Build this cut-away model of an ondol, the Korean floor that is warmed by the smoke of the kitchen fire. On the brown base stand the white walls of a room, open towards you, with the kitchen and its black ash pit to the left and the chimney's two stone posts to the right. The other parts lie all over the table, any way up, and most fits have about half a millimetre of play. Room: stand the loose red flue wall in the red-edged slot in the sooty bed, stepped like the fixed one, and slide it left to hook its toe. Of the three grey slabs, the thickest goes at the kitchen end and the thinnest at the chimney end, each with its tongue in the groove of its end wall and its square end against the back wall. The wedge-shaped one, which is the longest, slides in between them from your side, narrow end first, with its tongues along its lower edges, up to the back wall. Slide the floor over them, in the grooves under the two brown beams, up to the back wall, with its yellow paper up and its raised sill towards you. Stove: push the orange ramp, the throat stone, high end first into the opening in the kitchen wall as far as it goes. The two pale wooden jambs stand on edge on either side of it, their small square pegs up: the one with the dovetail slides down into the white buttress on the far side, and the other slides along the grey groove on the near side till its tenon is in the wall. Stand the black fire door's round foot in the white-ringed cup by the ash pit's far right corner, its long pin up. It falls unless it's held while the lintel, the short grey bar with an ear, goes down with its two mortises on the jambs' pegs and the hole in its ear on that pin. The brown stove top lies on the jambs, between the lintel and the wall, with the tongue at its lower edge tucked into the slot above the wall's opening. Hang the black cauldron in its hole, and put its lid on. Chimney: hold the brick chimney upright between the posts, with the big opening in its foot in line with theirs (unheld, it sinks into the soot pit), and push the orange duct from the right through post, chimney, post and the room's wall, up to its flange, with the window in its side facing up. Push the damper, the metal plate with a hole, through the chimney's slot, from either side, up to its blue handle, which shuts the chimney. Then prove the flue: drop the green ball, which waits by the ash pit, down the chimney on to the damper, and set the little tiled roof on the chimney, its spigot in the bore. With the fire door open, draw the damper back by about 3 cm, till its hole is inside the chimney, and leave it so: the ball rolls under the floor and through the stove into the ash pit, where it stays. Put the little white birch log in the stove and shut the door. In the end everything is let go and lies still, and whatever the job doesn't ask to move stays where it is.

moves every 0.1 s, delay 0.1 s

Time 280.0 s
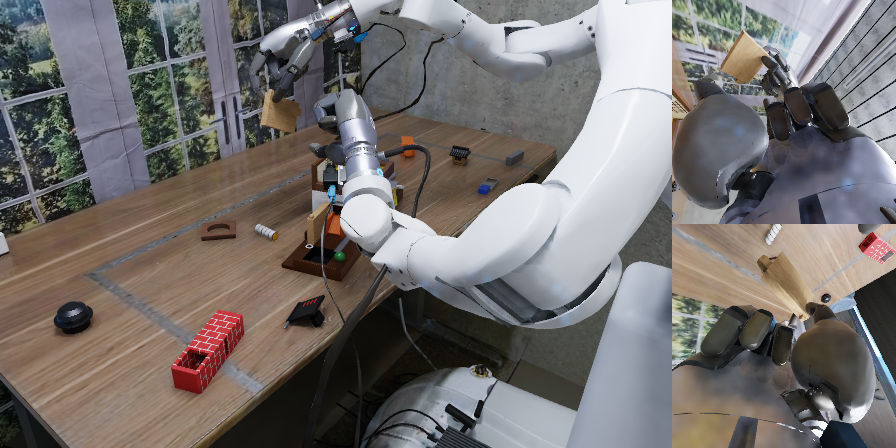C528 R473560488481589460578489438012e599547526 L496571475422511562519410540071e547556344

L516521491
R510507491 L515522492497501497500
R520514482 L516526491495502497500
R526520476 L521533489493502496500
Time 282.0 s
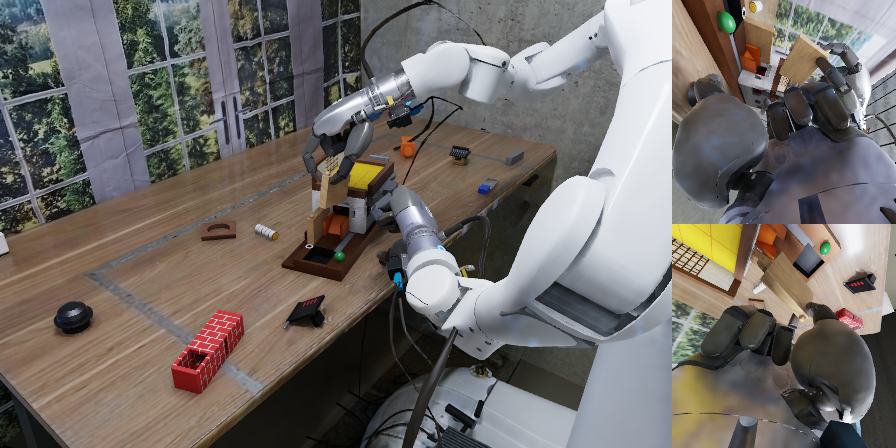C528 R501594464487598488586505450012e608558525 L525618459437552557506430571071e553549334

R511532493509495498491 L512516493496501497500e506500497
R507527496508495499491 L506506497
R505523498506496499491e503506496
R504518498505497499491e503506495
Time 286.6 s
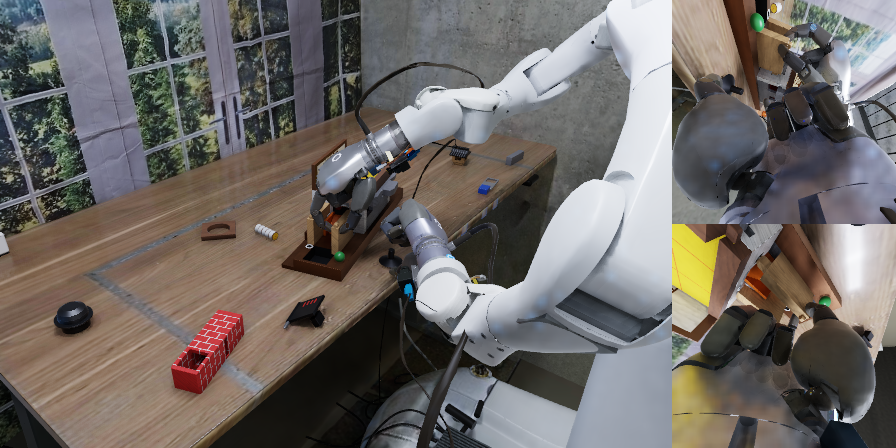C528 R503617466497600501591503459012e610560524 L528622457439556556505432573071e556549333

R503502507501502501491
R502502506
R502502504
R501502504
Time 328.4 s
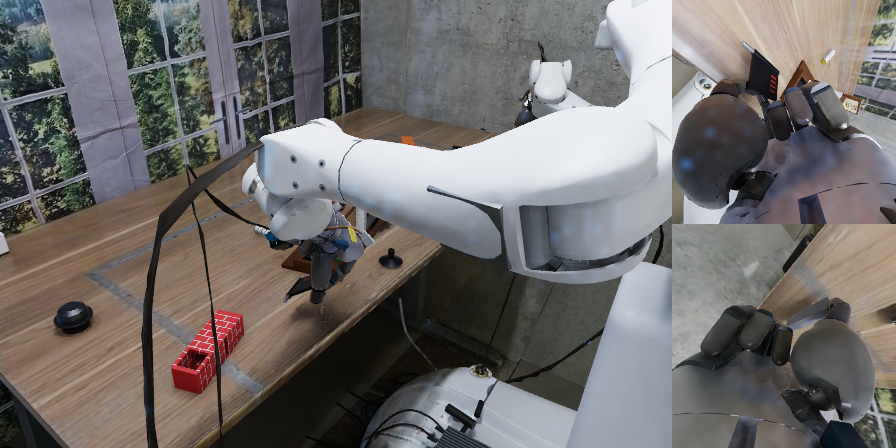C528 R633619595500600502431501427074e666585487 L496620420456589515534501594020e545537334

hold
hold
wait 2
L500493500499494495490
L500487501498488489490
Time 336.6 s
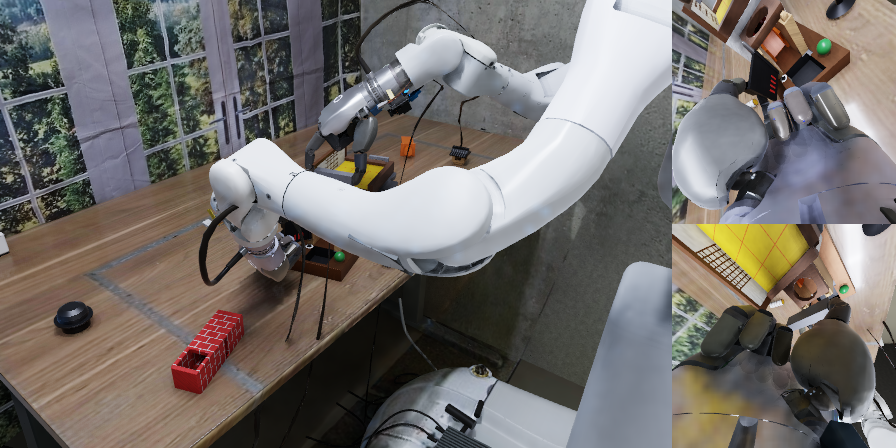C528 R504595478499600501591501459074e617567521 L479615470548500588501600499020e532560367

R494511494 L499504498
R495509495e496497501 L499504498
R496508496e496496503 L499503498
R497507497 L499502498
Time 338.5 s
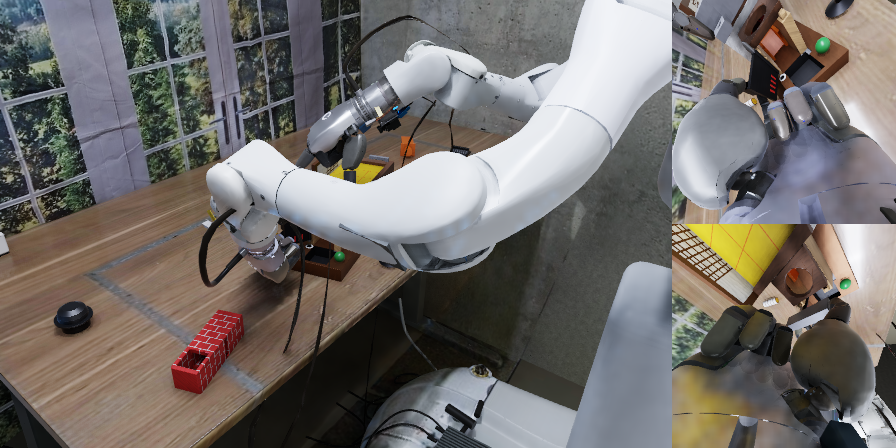C528 R500600474500600501591501459074e613567518 L479616469548501588501600498020e530557365

hold
R500505500 L500503499
R501509499500499500490 L500507499499499500490
R501510499 L500508499
R502511500 L501507500
R502509501 L501505500
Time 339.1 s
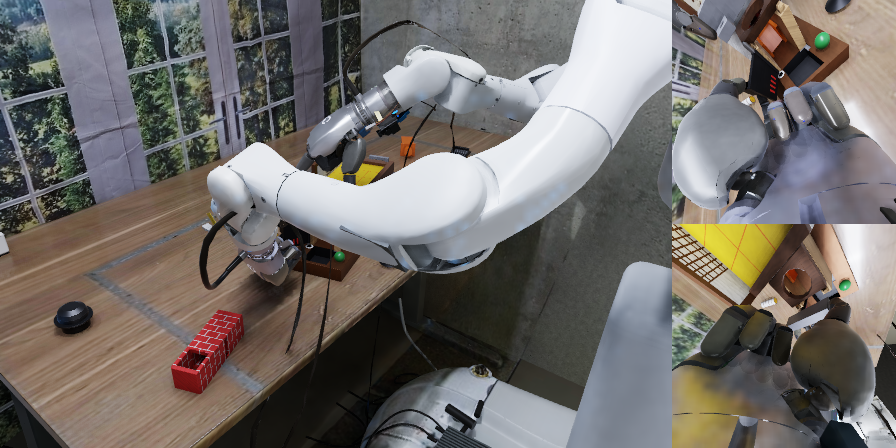C528 R499603474499600501591501459074e614567518 L478618469547502588501600497020e530557365

R502509500 L502505500e498496498
R501509500500499500490 L502504500e497496498
R501509500 L500505498
R502507501 L500503499
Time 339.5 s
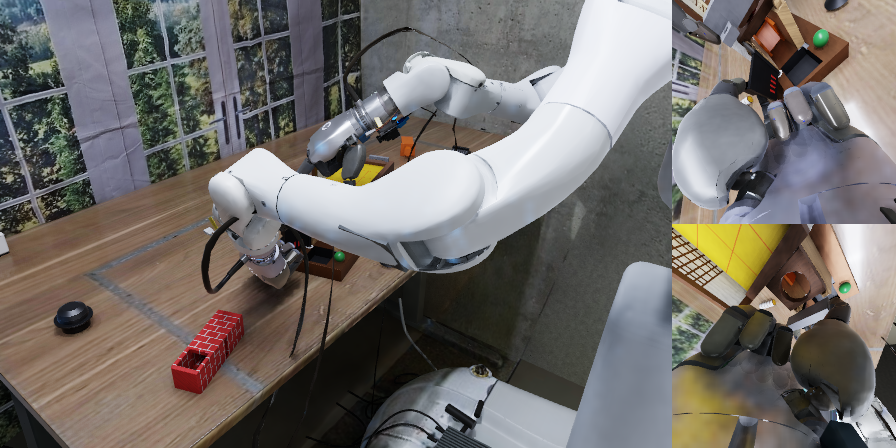C528 R500605474499600500592501460074e615568518 L479619469547502588501600497020e530556365

R502504501
R501502500
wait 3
R501503500
R501504501
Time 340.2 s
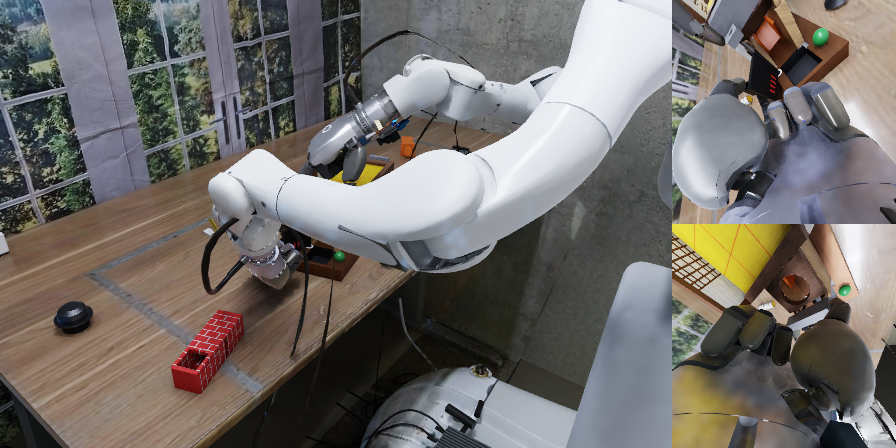C528 R500606474499600500592501460074e615568518 L479619469547502588501600497020e529556365

R501505501
R501506501
R501507501
R501507501
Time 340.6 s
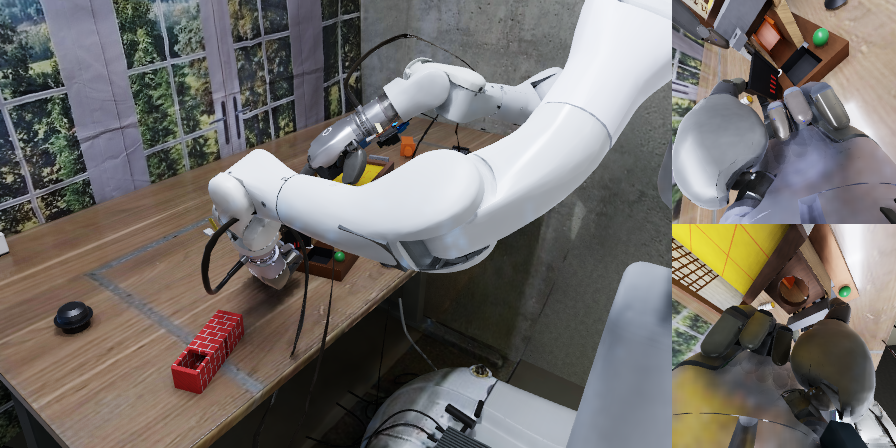C528 R500608474499600500592501460074e616569518 L479619469547502588501600497020e529556365

R501506501
R501506500
R501506500
R501503500
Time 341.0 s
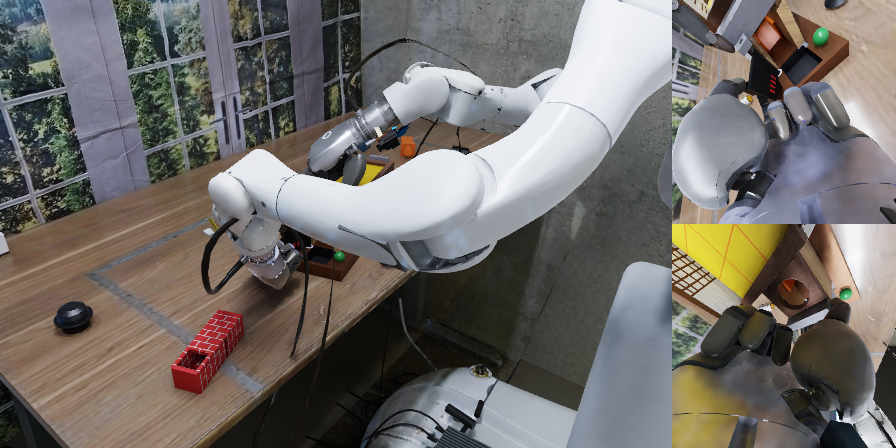C528 R500610474499600501592501460074e616569517 L479619469547502588501600497020e529556365

hold
hold
hold
R501502500 L500501500500500500514
R501503500 L500501500500500500506
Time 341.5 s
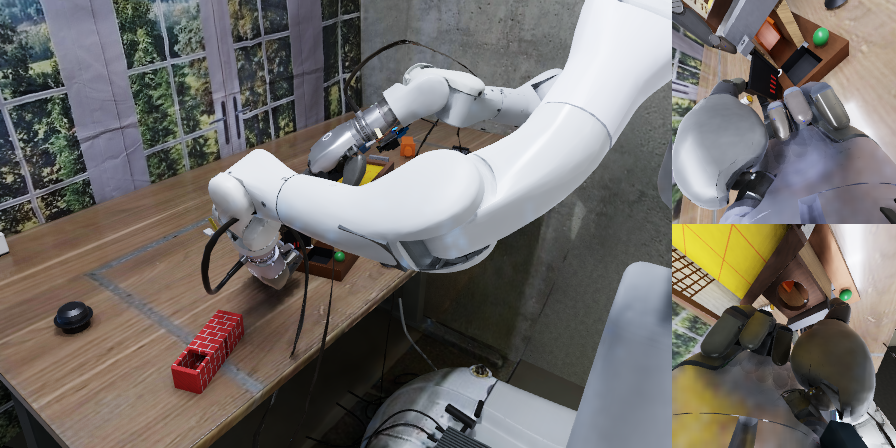C528 R500610474499600501592501460074e616569517 L479619469547502588501600497021e529556365

R501504500
R501505501 L499497501
R502505501 L499497501
R502506501 L499497501
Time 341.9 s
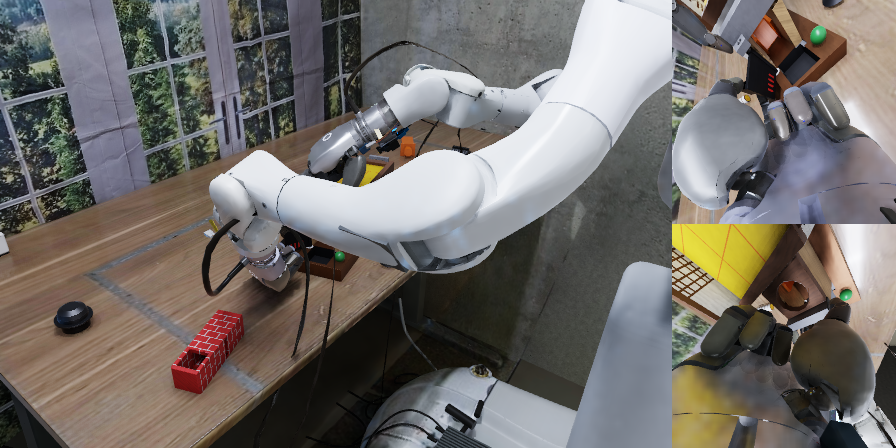C528 R500610474499600500592501460074e617569517 L479620469547503588501600496024e530556365

R502506501 L499497501
R502506501 L499497502
R502506501 L499497501
R502506501 L499498501
R502506501 L499498501
R502506501 L499498501
R502506501 L499498501
R502506501 L499498501
R502506501 L499498501
R502506501 L499498501
R502506501 L499498501
R502506501
R502506501
R502506501
R502506501
R502505501
R502504501
R502504501
R503503501
R503503501
R502504501
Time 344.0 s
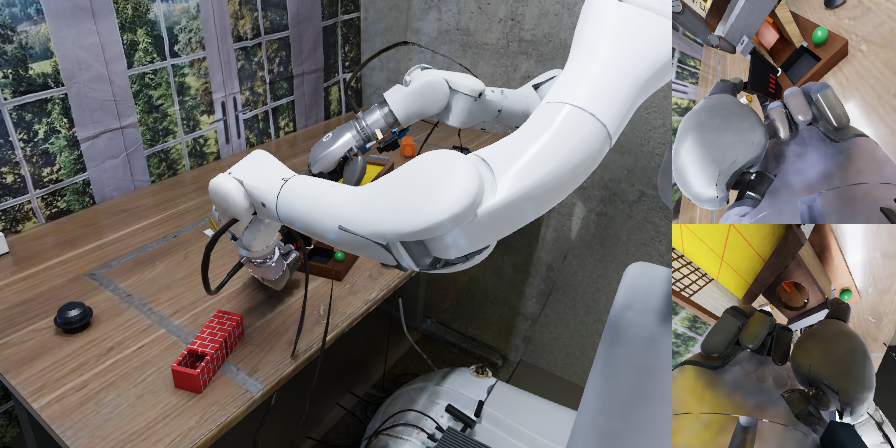C528 R500611474499600501592501460074e617569517 L479620469547502588501600497024e529556365

R501503501
R501503501
R501502500
R501502501
R501502501
R501502501
R501502501
R501502501
R501502500
R501502500
R501502500
R501502500
R501502500
R501502500
R501502500
R501503500
R501503500
R501503501
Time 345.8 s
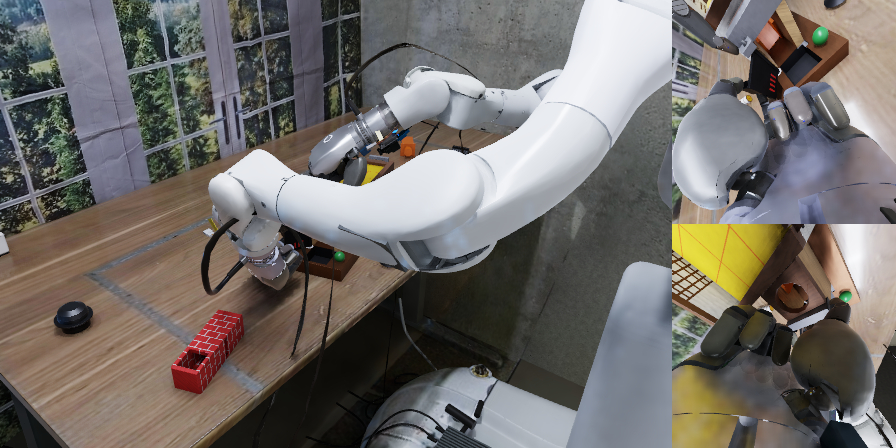C528 R500611474499600500592501460074e617570517 L479619469547502588501600497024e529556365

R501503501
R501503501
R501503501
R501503500
R501503501
R501503501
R501503501
R501503500
R501503501
R501503501
R501503501
R501503501
R501502500
R500500500500500500490
R500500500500500500520
R500501500500500500520
R500500500500500500511
R499497500
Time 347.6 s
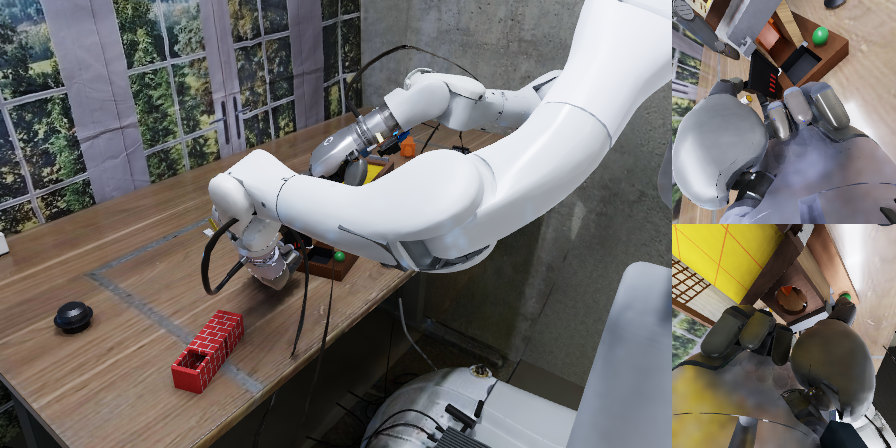C528 R501612474500600501592501460088e617570517 L479619469547502588501600497024e529556365

R498496500
R498496500
R498496500
R498496500
R498496500
R498496500
R498496500
R498497500
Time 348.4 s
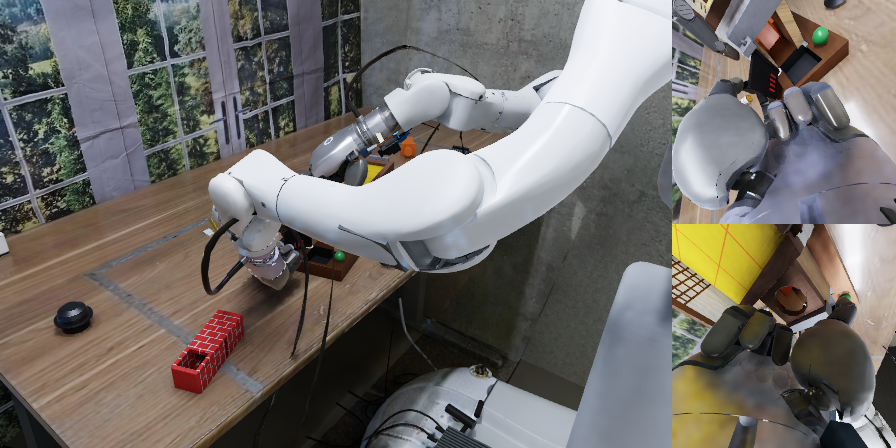C528 R500612474499600500592501460089e617570517 L479619469547502588501600497024e529556365

R499498500
hold
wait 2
L500500500500500500513
L500500500500500500513
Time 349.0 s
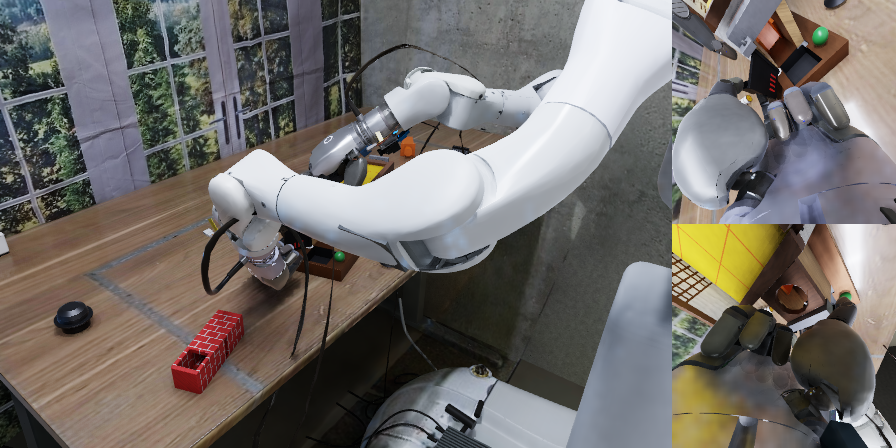C528 R500611474499600500592501460089e617570517 L479619469547502588501600497028e529556365

L500500500500500500506
hold
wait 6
R500497500 L499500497
R500494500 L498500495
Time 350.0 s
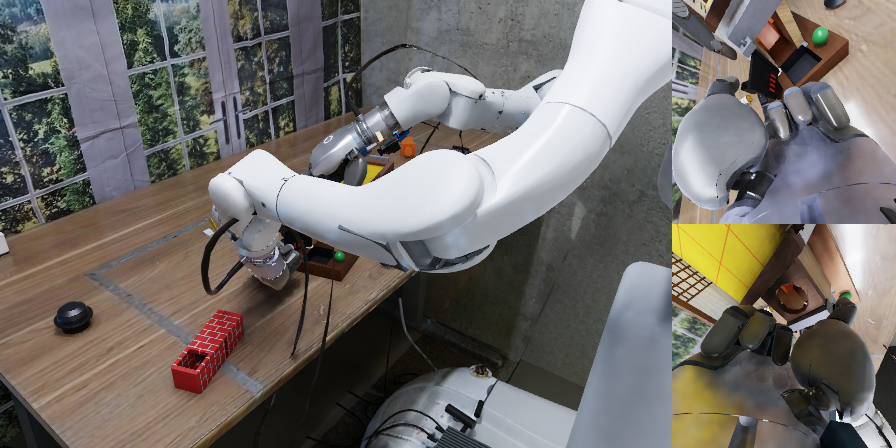C528 R500611474499600500592501460089e617569517 L479619469547502588501600498033e529556364

R500489500 L494500489
R500485500 L492501485
R499480500 L489501480
R499476500 L488500478
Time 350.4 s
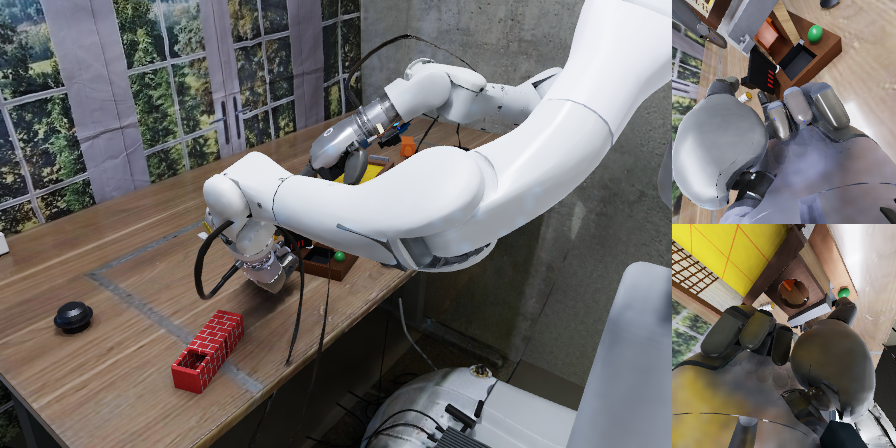C528 R501606474500600500592501460089e616568519 L477619464547501588502600498033e529554363

R504471507 L485496477496502504500
R509468513500499501500 L483492479492504508500
R511470518 L483488482492504510500
R514476522500499500500 L482486485493505510500
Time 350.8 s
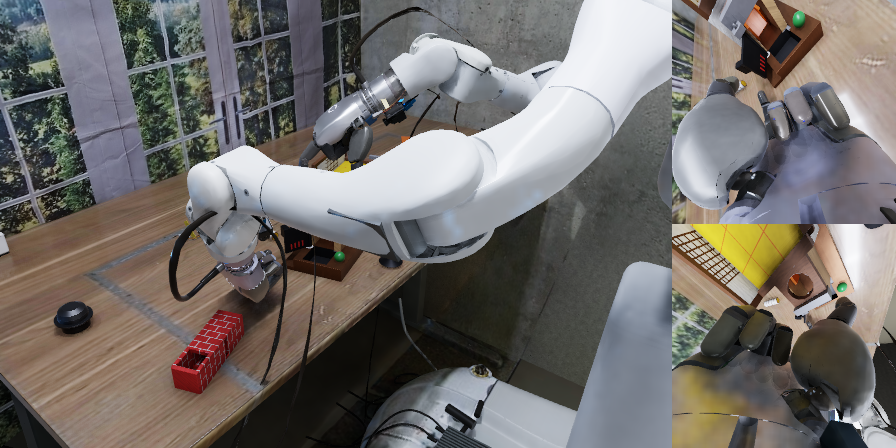C528 R504595477499600500592501461089e617565524 L471617456550512586493599490033e526549360

R518480526e516486528 L481489484492505510500
R520483530501499500500e520484530 L479487485492505510500
R519484531 L478487486492505509506
R520487530501499501500 L477488486492505509506
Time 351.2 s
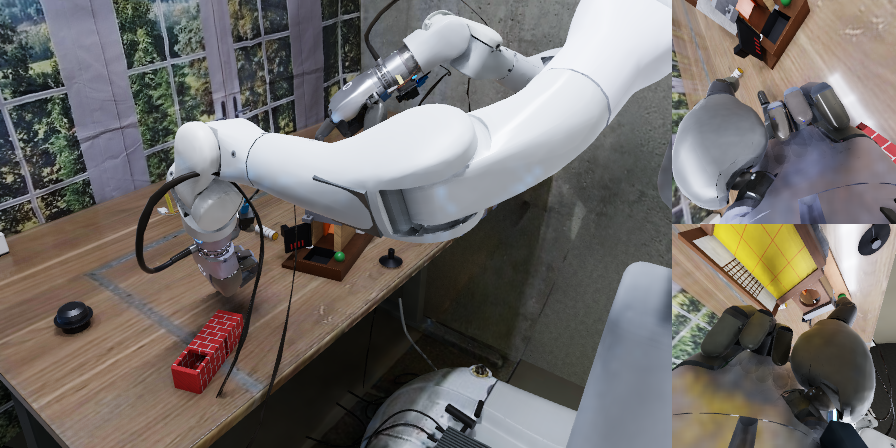C528 R511588488500600500593500463089e624560533 L463613449553529580479596480036e523543360

R521490530 L476488487492504509500
R522492531500499500500 L475489487492504510507
R522493531e533482521 L475489487492504510507
R522494532e534480520 L475489487492505509500
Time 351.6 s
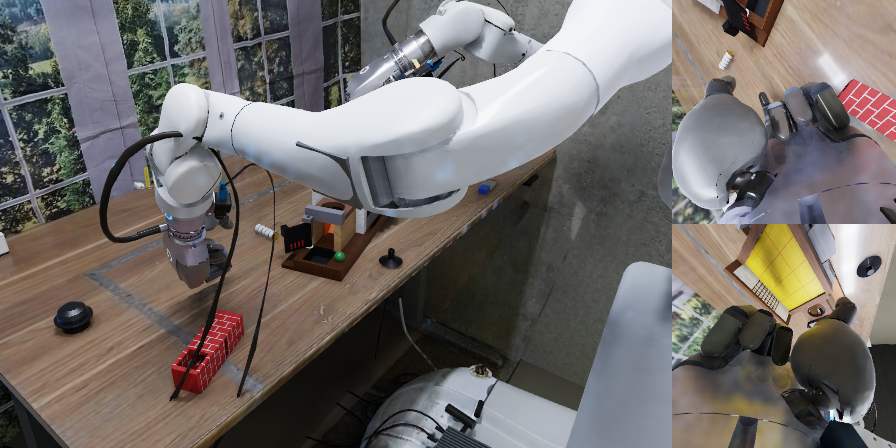C528 R520584499499600499594500465089e636555540 L453610444553545572465589470043e520537361

R523494532501499500500 L474490488492505509507
R523495532 L472491487492504510507
R523497533 L473492487492504510500
R523498532 L473493487492505509508
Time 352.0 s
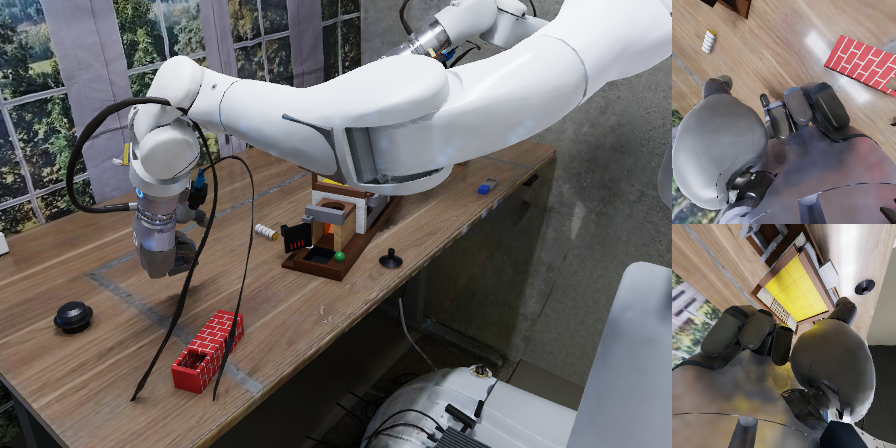C528 R529581510499600499594501466089e650547546 L443607439550560563452579463050e517533364

R524499532501500500500 L473493487492505509507
R524499533 L473494488493504509500
R524500533501499499500 L475495489493504509507
R524501534 L475497489492504509507
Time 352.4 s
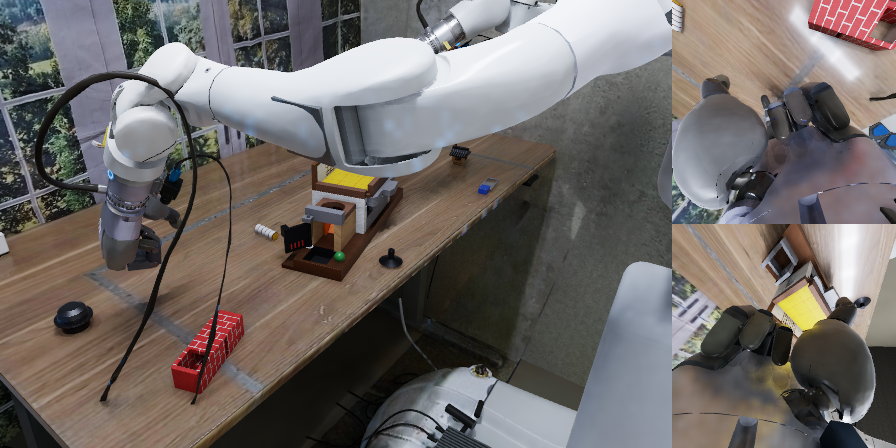C528 R538580521499600499595501468089e663538548 L432605433545572552439568458059e514530367

R524502535 L475497490492505508500
R524504534e527482494 L475498490492505508507
R525505533501500499500e524486492 L475499489492504509506
R525505532 L476500489492504509500
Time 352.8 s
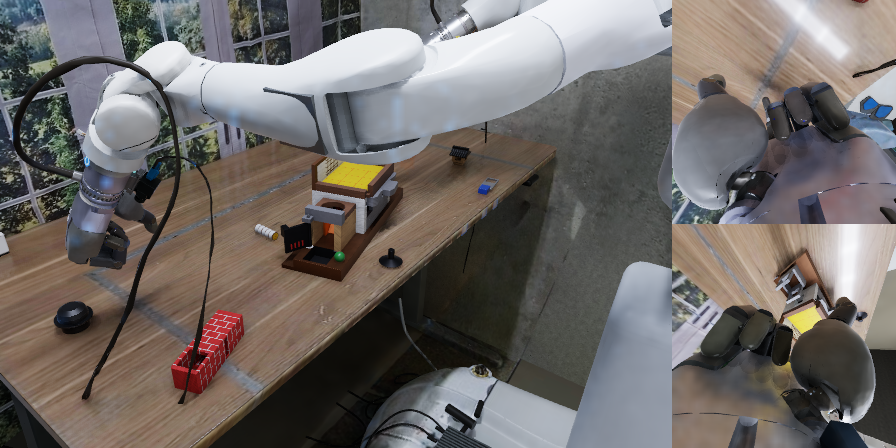C528 R547580533498600500595502469089e674528547 L422605428539583540429554455066e513529370

R525505534500500499500 L476502489492505509505
R526507533e516493492 L476503490493505509505
R527508533501500498500e514518490 L477504490493504509500
R526508531 L479505490492504509500
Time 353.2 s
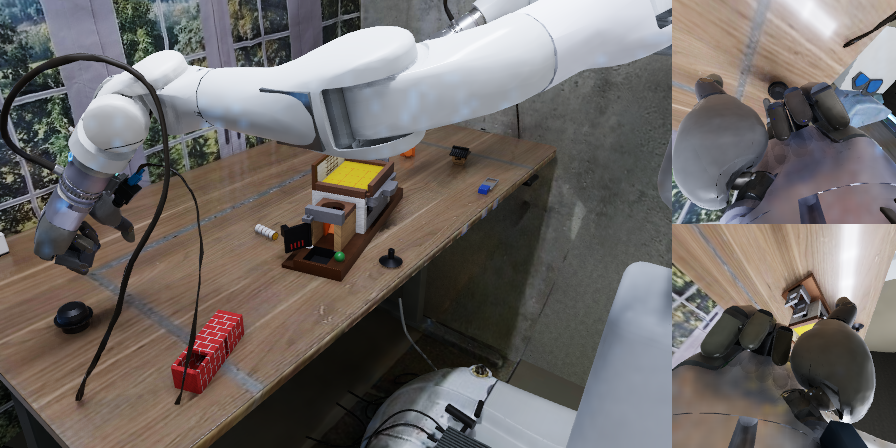C528 R556581546499600500596501471089e681524544 L412606424529591528420540455070e512529373

R524506532499500499500 L480506491492504509500
R524507532e505526492 L481508491492505508500
R524507533e503530492 L483510491492505508500
R521504531 L485512492492504509500
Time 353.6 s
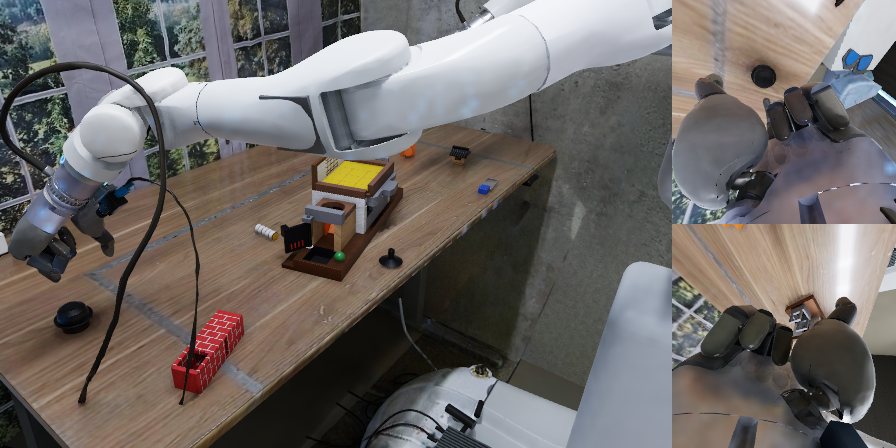C528 R566584557500600499596499472089e684531541 L404609420519597516413524457070e511531376

R520502531500500501500 L487512494492504508500
R515504521 L494511496495503504500
R512506517e497515497 L497511497496502504500
R512505515e496517497 L497511496495502505500
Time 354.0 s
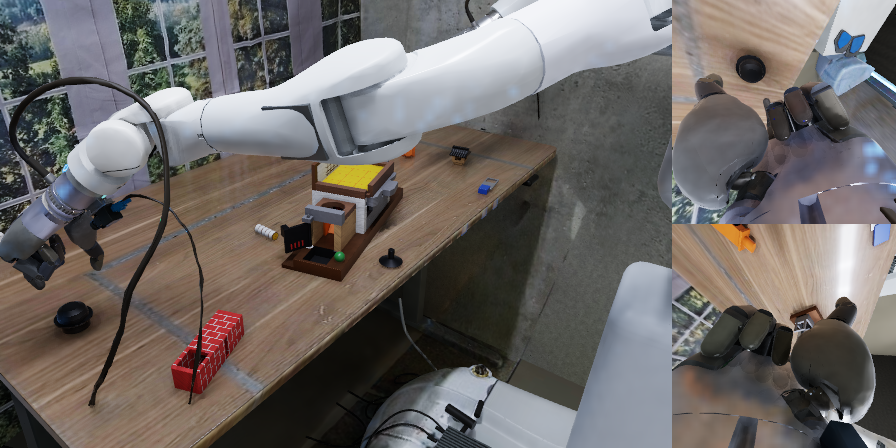C528 R573584566500600500596500472089e684535540 L399612419509599508409512459070e511533378

R509503515 L500513498496502503500
R508501513 L500511500497502502500
R508502511 L499508499497502503500
R506502509 L499507498497502502500
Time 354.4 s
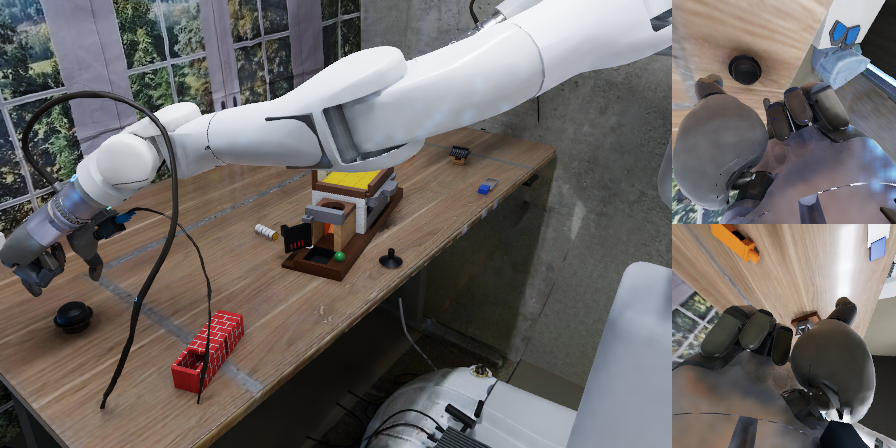C528 R576585570499600499596500472089e683538540 L399615418505600503408506461070e512535379

R505502508e497507499 L500507499498501501500
R506502507e497507499 L499505499498501502500
R505502507 L499505499498501502500
R505502508 L500506499498501502500
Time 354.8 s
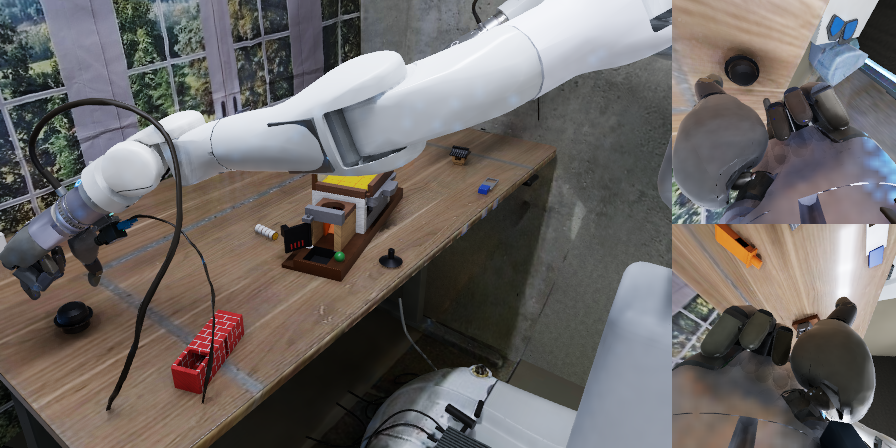C528 R578585573499600499596501472089e682540540 L398617418502600500407502462070e512536379

R504503505 L500504500
R502502502 L501503499
R501502501
R501502501
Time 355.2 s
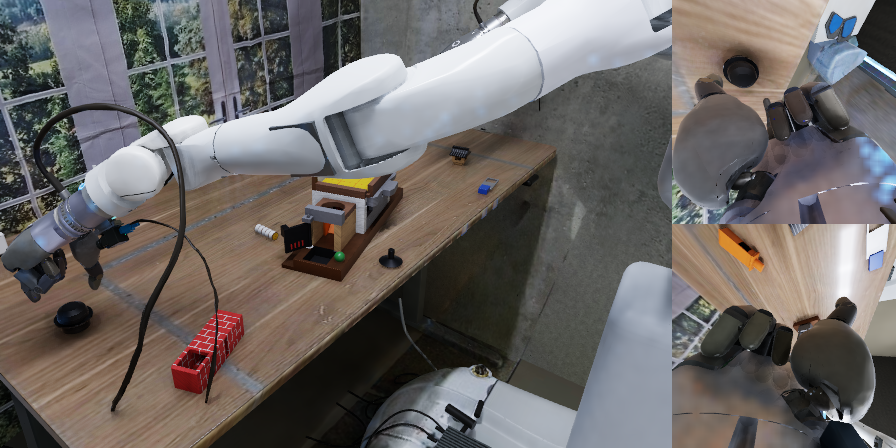C528 R578586574499600499596500472089e682540540 L398618418501600499407501463070e513537380

R501502500
R501502500
R501502500
R501502501
R501502501
R501502500
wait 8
L501511500
L501522500
L503526500
L503523500
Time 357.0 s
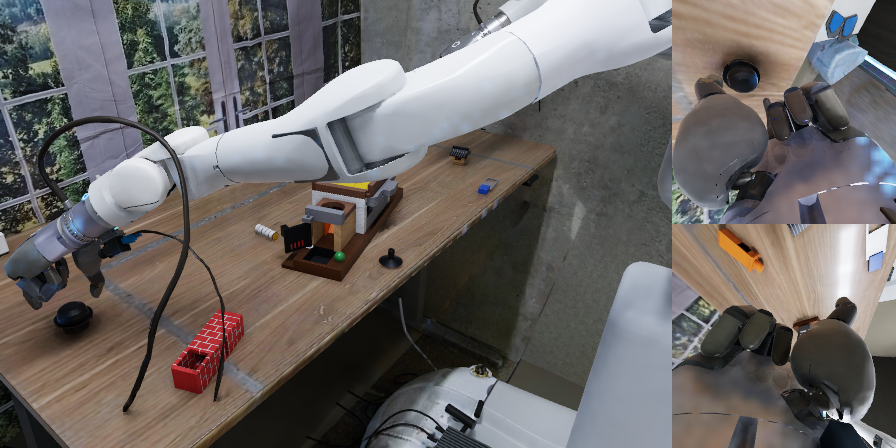C528 R578586574499600499596500472089e682540540 L398624418501600499407500463070e513539382

L502517500
L502515501
L501509501501499499469
L501504501501499499469
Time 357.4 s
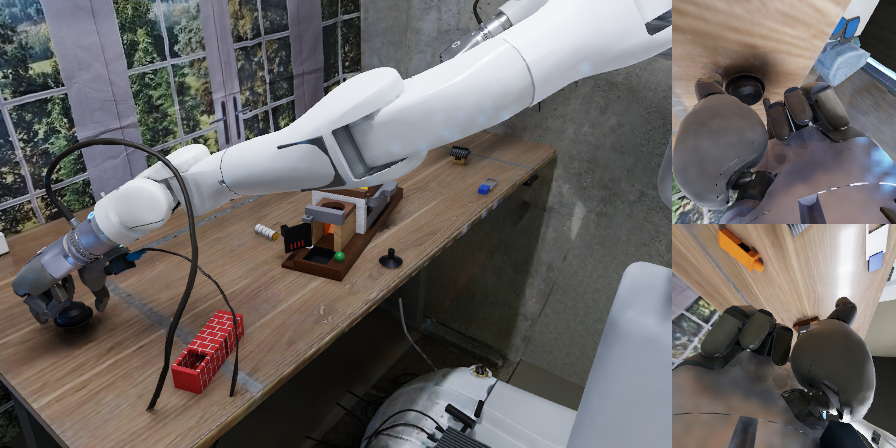C528 R578586574499600499596500472089e682540540 L399629417501600499407501463056e514541385

L500500501501500500487
L501500501501500500487
L501501501501500500487
L501498501
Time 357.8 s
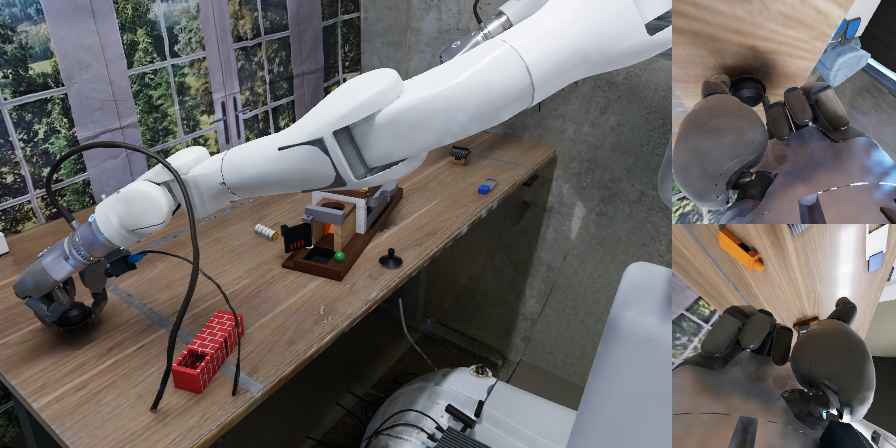C528 R578586574499600499596500472089e682540540 L399629418501600499407500463056e514541385

L500495501
L500487500
L499480500
L498470501
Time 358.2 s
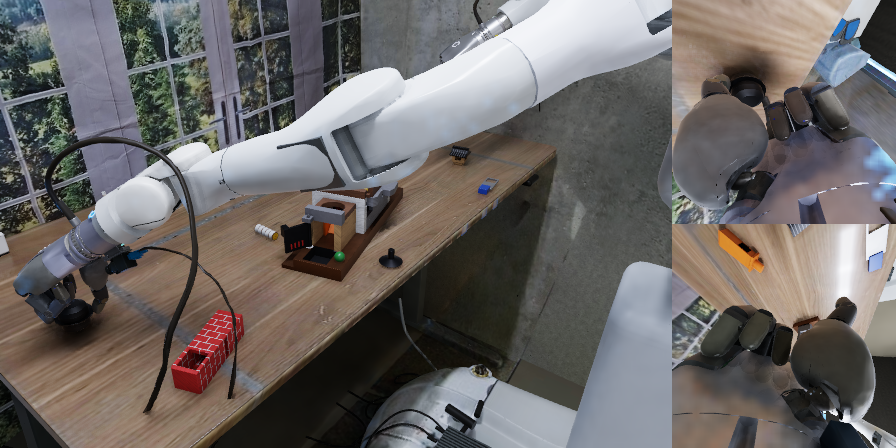C528 R578586574499600499596500472089e682540540 L399626417501600499407501463056e513540382

L498464503
L496474503
L497487503
L499497502
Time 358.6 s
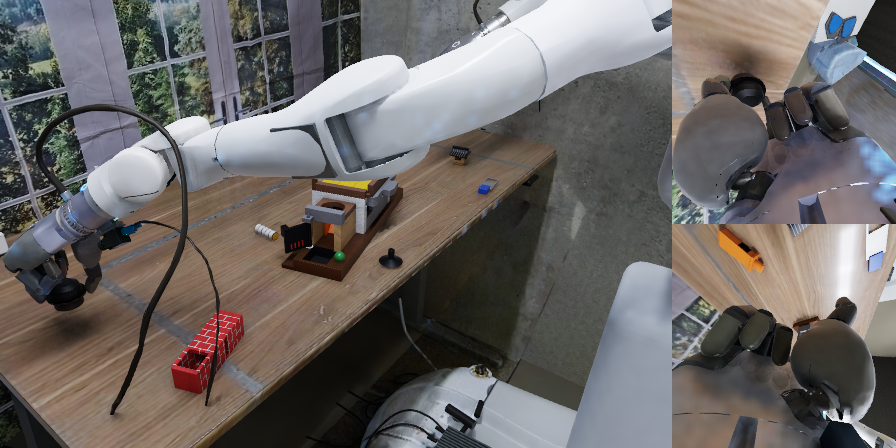C528 R578586574499600499596500472089e682540540 L399618418501600500407501463056e513537378

L499498501
L499498500
L499498501
L499498501
L499498501
L499498501
L499498501
L499498501
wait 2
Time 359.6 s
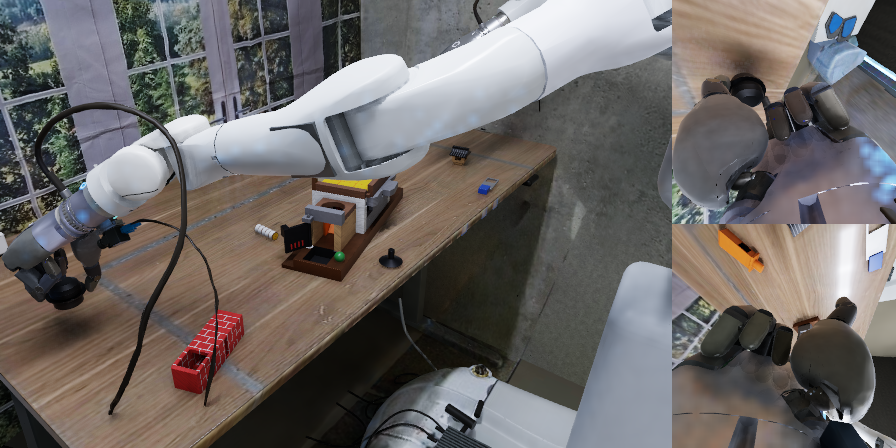C528 R578586574499600499596500472089e682540540 L399617417501600500407501463055e513536377

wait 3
R488494494496500504500 L504491504505501496490
R476488487492501508500 L507481507510501493490
R474486486492501509500 L504476505510501495490
R474485485492501509500 L508477510510501494490
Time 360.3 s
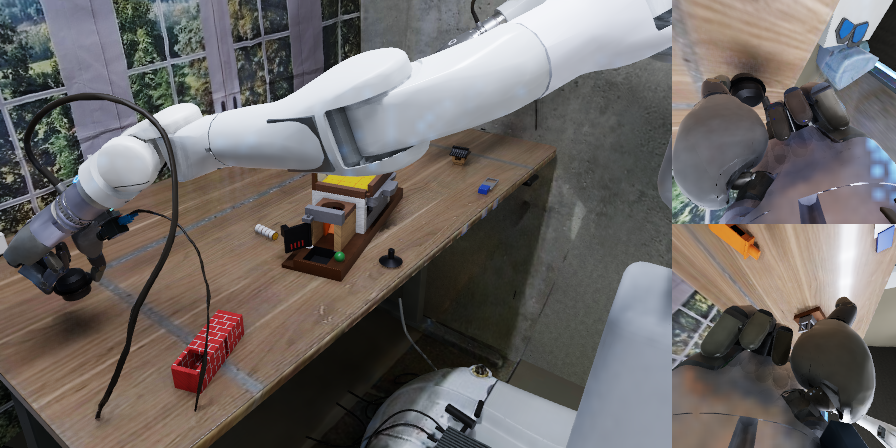C528 R572583570492599492595505470089e680542540 L401612420508599510407511464055e513534374

R471483484490501510500 L515481517511502492490
R474484486491501510500 L513482517510502494490
R475485487492501509494 L515483517510502494490
R473483485491501510494 L520485521511502493490
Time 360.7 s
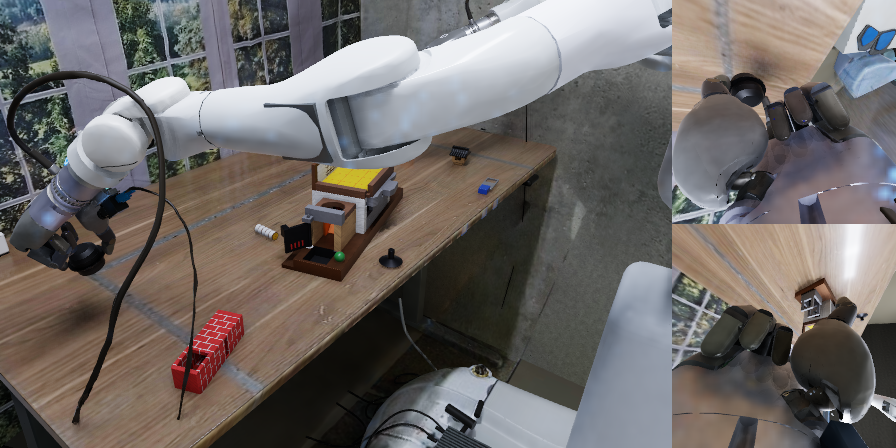C528 R562577565479596480593513467088e677546539 L407605427520595525409527470055e513531370

R473482485492501509500 L521487521510502493490
R474483485492501509493 L521488521509502493490
R473482485492501510493 L522488522509501493490
R473482484491501509500 L523488523509501493490
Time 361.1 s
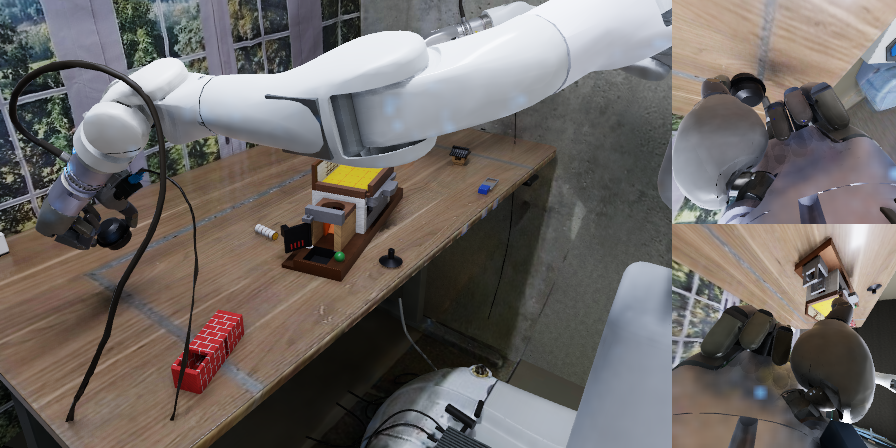C528 R552571559467589469591521463077e674551538 L416600437530588537411540477055e514529367

R483487490494500506500 L515493514505501495490
R482487490495500506493 L515494513505502495490
R477484488493501508493 L521492519507502494490
R474482484492501510500 L524489525509502493490
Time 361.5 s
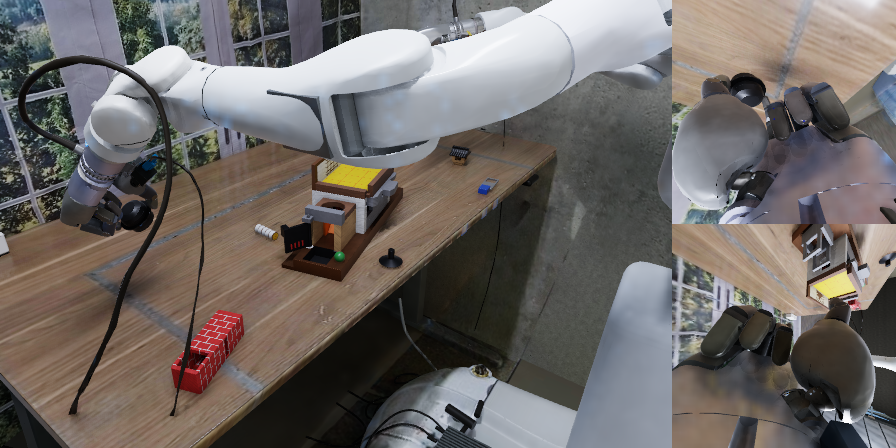C528 R544566555458582462588526460070e670555537 L423596445538581545415549483055e514529366

R483487489495500507500 L516494515505501495490e503506498
R483488490494500506494 L516494514505501496490e503507499
R477485489493501508494 L521492522507501494490
R474484485491501509500 L526491527509502493490
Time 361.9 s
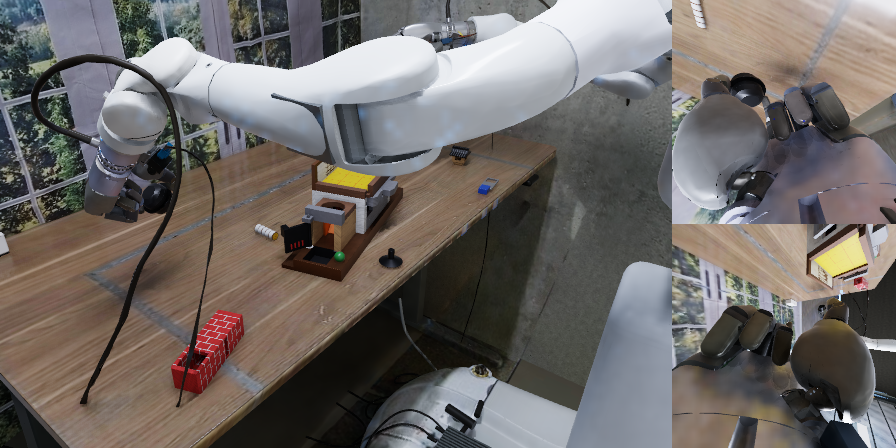C528 R536561551450574455584531456064e666560535 L431592452545573552419557489055e515531365

R483489489495501506500 L517495517506502495490
R483489490495501506495 L517496516505501495490
R479486488493501508495 L521493521506501494490
R475486485491500509500 L526492527508502493490
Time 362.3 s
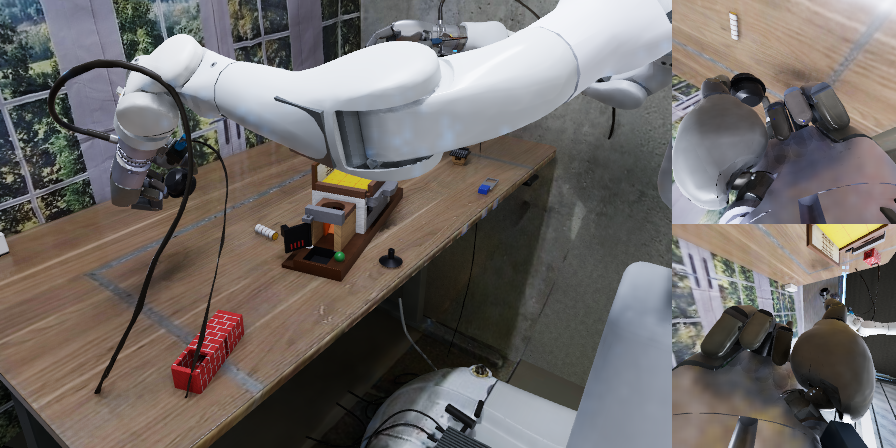C528 R528557546442564450580535452059e661564532 L439589460551564557424565496055e516532365

R483491491494500506500 L517495518505502496490
R484492491495501506500 L516496516505502496490
R480490490493502507500 L521493521507501494490
R477490486491501508500 L526492527508502493490
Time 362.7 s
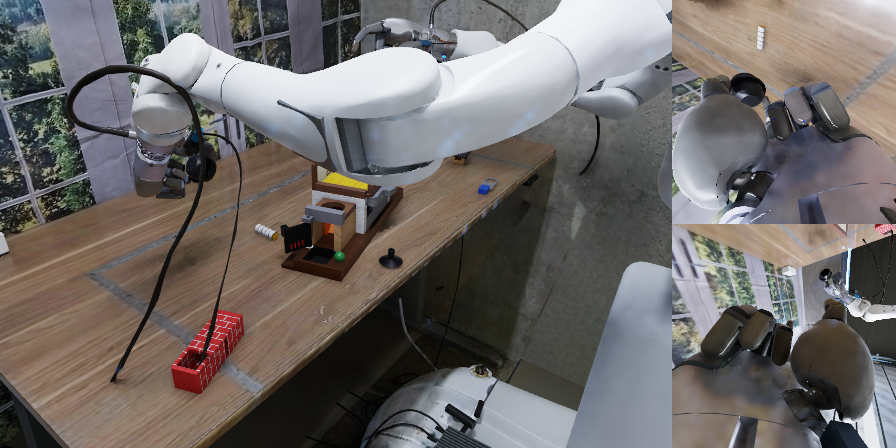C528 R520554542436553445576537447059e655569529 L446585469557554562429570504055e516533366

R485493490495500506500 L518496517505502496490
R485495491495500506500 L517496517505501496490
R482494490493501508500 L521494521506501494490
R479496486491501509500 L527492527508503493490e503515507
